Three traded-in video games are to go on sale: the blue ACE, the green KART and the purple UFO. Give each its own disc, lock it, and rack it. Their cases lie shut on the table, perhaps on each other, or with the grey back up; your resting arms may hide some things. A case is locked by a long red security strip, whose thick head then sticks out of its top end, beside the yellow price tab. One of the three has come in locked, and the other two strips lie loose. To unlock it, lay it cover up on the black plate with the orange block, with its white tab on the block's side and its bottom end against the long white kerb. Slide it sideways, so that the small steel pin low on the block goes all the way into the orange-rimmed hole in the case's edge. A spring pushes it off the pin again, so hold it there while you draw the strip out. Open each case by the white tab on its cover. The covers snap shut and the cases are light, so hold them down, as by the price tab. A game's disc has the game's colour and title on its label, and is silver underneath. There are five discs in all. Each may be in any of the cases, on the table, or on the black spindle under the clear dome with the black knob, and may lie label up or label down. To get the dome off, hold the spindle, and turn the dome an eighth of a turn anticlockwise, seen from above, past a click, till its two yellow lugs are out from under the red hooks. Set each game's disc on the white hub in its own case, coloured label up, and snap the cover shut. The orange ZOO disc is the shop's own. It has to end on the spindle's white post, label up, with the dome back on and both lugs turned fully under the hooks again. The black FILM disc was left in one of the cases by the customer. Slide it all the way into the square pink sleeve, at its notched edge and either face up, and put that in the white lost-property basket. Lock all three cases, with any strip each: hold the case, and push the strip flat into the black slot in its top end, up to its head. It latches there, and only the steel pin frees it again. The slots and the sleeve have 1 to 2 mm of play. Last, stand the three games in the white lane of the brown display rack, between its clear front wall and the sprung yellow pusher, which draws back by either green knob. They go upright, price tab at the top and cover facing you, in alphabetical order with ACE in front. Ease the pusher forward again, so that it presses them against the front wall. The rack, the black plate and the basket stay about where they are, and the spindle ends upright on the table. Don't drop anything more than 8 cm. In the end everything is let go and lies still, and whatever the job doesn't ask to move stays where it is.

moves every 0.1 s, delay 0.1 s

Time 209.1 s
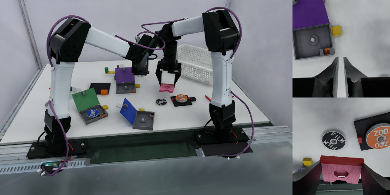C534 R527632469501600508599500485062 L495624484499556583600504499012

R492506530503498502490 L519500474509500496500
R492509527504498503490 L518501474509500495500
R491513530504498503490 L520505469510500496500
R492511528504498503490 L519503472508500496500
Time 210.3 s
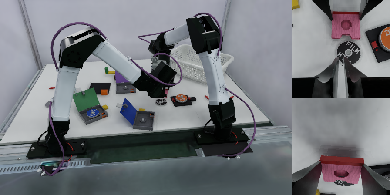C534 R522647483500600509599501485062 L516633459513541590599498487012

R505499499499498499490 L505521484503500501500
R505499498 L501515489503499501500
R505499498 L499515492
R505498499 L497515494
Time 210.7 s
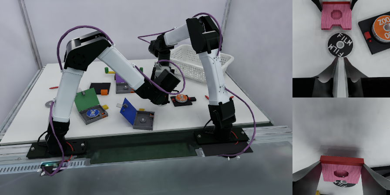C534 R522647483500600510599501485062 L519637455515539591599498485012

R505497499 L497517494502499502500
R505497499 L497518493
R505497499 L497518493
R504497499 L497518493501500503500
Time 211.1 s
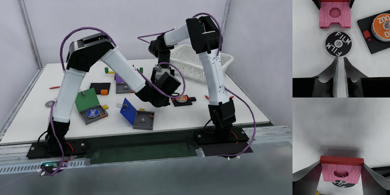C534 R522648483500600509599501486062 L520639455515538591599497485012

R503497498 L496516494501500503500
R502497498 L495513494501500503500
R501497498 L494511494501500503500
R501497499 L494510494501500503500
